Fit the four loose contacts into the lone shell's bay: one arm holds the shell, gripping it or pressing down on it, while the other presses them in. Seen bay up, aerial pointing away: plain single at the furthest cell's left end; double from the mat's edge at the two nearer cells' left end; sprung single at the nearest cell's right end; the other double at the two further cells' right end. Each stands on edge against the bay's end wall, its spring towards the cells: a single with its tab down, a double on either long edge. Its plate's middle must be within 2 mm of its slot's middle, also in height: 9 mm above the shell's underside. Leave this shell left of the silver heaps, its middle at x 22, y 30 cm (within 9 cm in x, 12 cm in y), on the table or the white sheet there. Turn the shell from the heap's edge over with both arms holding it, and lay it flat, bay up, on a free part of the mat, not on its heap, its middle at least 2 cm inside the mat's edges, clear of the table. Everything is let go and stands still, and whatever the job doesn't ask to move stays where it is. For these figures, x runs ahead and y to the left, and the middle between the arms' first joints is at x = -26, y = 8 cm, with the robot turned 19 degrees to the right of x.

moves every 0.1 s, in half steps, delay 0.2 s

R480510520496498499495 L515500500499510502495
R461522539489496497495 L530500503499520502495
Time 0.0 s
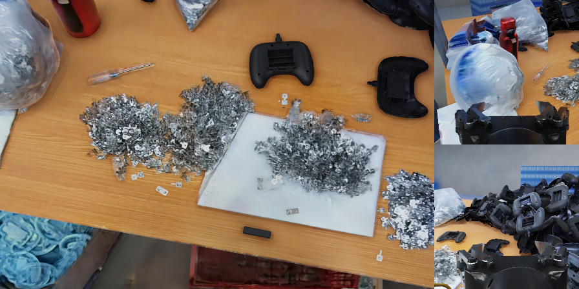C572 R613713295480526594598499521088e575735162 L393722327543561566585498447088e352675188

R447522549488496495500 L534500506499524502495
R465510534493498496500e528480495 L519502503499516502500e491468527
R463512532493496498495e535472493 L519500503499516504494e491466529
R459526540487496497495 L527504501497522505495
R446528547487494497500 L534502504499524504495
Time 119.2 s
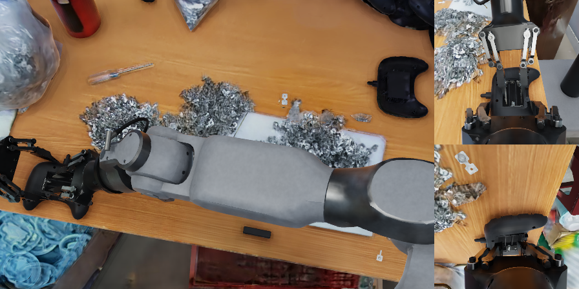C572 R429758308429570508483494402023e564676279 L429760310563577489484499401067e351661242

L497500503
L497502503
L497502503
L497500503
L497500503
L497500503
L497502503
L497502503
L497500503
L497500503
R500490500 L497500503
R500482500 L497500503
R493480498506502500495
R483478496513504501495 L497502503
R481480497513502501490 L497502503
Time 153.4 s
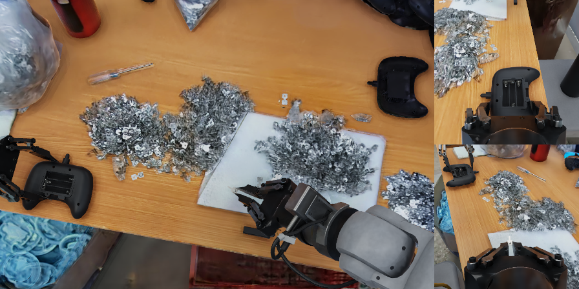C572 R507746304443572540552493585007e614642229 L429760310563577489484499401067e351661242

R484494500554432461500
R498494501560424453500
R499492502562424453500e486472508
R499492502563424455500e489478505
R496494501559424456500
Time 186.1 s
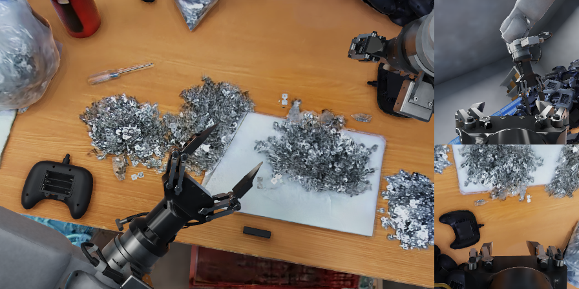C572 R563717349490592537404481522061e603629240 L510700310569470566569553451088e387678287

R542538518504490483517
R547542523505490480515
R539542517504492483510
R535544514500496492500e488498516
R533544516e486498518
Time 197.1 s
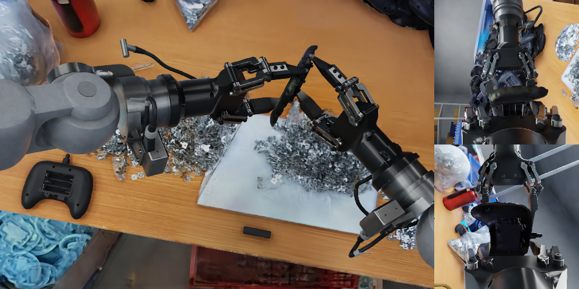C572 R532694335441502581528407523067e622658205 L530692328591534525472593475067e388625277

R500502500514516531490 L498502501517516533490
R499502498514516531490 L500502500516516531490
R500502500516516531490 L500502500516516531490e533468493
R498502501516516531490e482552567 L498502501516516531490
R501500502516516529490e479562561 L499498502518516530490
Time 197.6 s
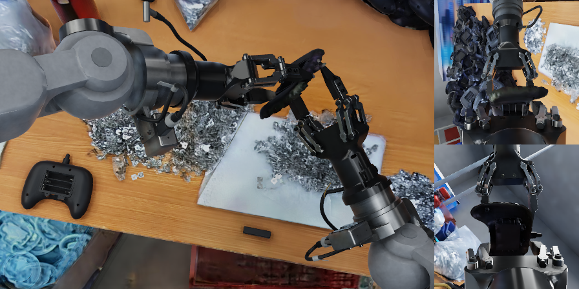C572 R532694335457475586556417504067e620663219 L530692328581556519444583495067e396614273

R501500502518516530490 L501498502518516530490
R501500502518516530490 L501500502518516530490
R501500502516516529490e467584542 L499500502518516530490
R501498502518516528490e466594527 L501498502518516530490
R502500499511508518490 L500500500511510518490
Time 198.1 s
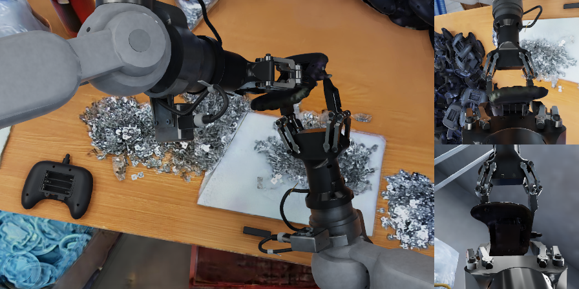C572 R532694335480452585575437482067e613678235 L530692328565574518424563516067e406606271

L500500500503502505490
hold
hold
hold
R498502501500500500522
R498500501500500500522
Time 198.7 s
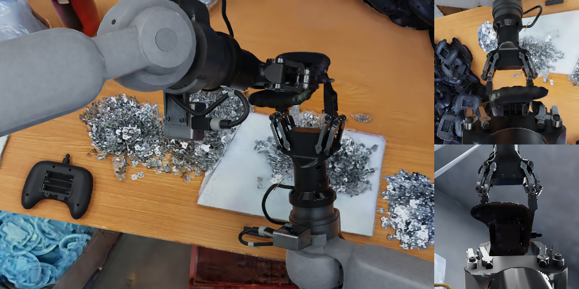C572 R533693335490445583580446474067e609688238 L530692328558579519419554524067e412602270

R500500500500500500517
R500500500500500500505
hold
hold
hold
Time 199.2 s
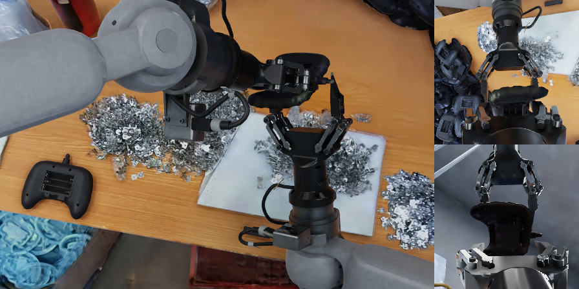C572 R533693335490445583580446475087e610688237 L530692327558579519419553524067e412602270

R506514476491500498500
R514526449483500496500
R537524451474502505500e540500407
R555514467472504513500e539496397
R552502478481506513500
R547500484483504513500
R561502486479504516500
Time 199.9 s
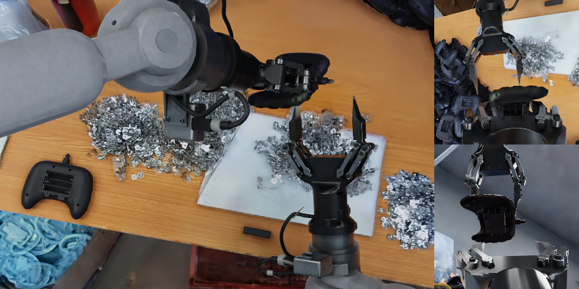C572 R542698326493460592582445482087e617686220 L530692327558579519419553524067e412602270

R562496486481506513500e521466420
R559492487481504513500e516466417 L490518492509508504490
R564500485477506514500 L477538483519514508490
R562498486481506513500 L475546474517512508490
R556492485481504513500 L474548472519512508490
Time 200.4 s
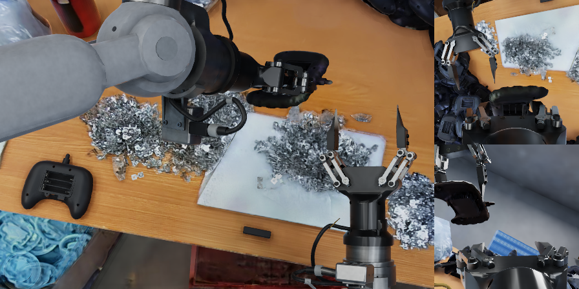C572 R558700323502479598587453489087e622677202 L529694327557579522419550530067e411602269

R565494487479506514500 L472548472520514507490e479508499
R561490486483506513500 L472550470517514508490e480510501
R559492489483504513500 L474550472517514508490
R565494487479506514500 L472552472517514508490
R563492488482506511500 L472550470515512509490
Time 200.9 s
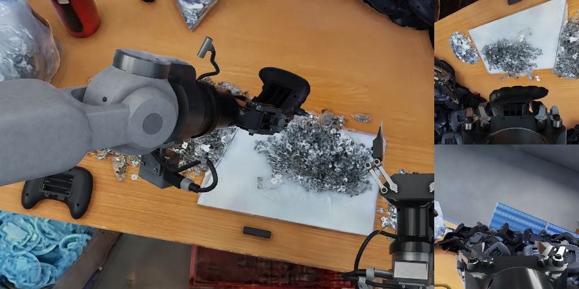C572 R574701320508500600592462493087e621665183 L522704322555577531421537549067e407603268

R530490494493502506500 L469556469519514510490
R510494499 L467562467523518510490
L474550470515512509490
L474554470515512509490
L472560472523516510490
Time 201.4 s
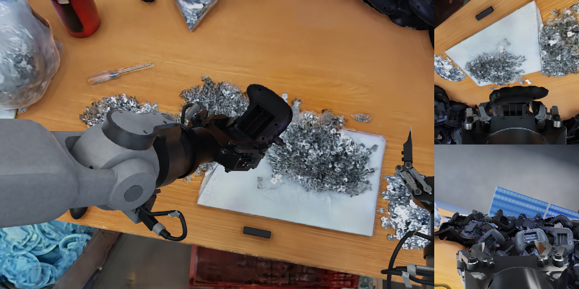C572 R583701318510511599595468494087e619660171 L516716317554574539426520564067e407603269

L474554470513510509490
L480554470508508508490
L481562476515510509490
L480564470508508508490
L484564471e519538543
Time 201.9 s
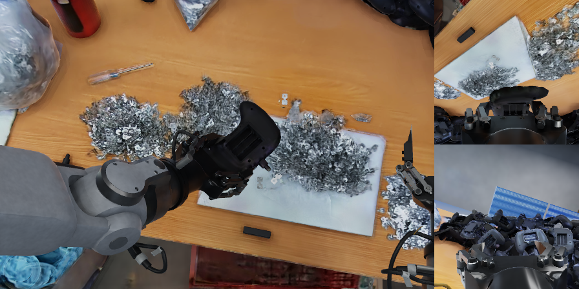C572 R584701318510511599595468494087e619660171 L512727312554570546433503574067e412605273

L492568475e516554554
L492578469
L493558475
L495550481e499552537
L498546486e489560538
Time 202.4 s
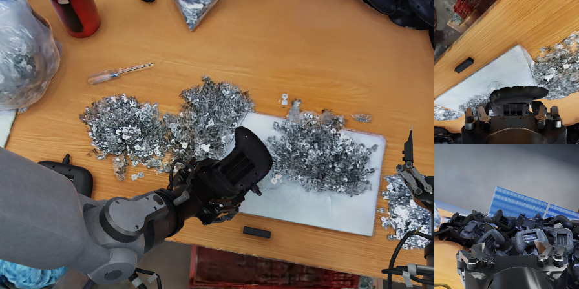C572 R584701318510511599595468494087e619660171 L509742307554570547434500576067e420614284

L500544484
L503534487
L501528489e487544522
L497526490e476546519
L500520492
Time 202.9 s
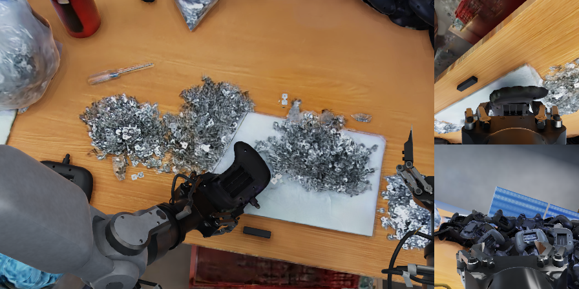C572 R584701318510511599595468494087e619660171 L509751304554570547435500576067e421624291

L500516494
L499516498
L499518496e482534511
L497520497e478536510
L499512496
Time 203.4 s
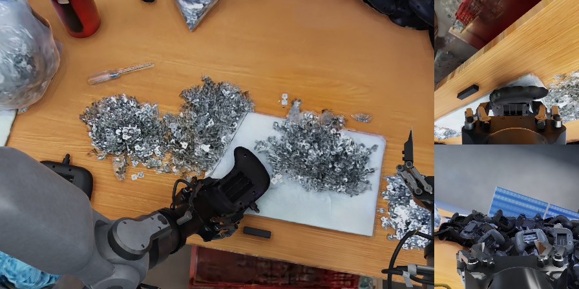C572 R584701318510511599595468494087e619660171 L510755303554570547435500576067e419631293

L499504498
hold
hold
hold
L499502498500500500522
L499502498500500500522
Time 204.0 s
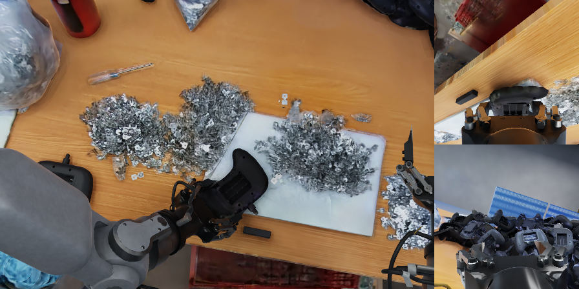C572 R584701318510511599595468494087e619660171 L509757302553571546434500575067e416635295

L499502498500500500516
hold
hold
hold
hold
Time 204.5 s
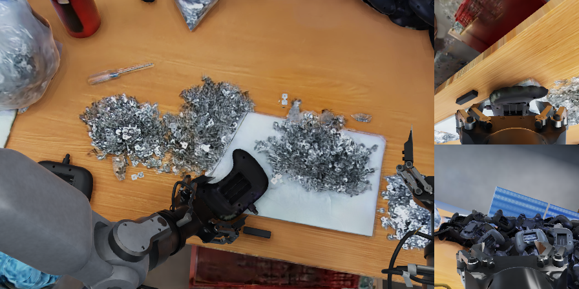C572 R584701318510511599595468494087e619660171 L509757302554570547434500575087e415634294

L492480492
L481460484
L466436482
L458424482
L454410491
L452404500
L454396522e384446379
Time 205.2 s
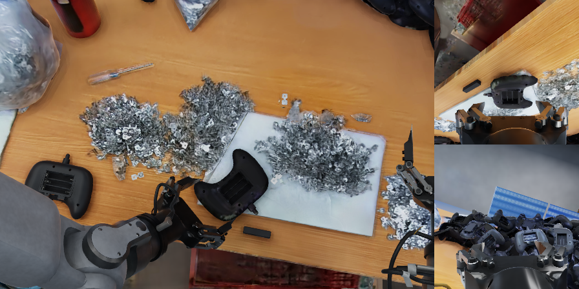C572 R584701318510511599595468494087e619660171 L502744298553571546435500576087e404625285

L456394536e386464371
L475430531
L494472516
hold
hold
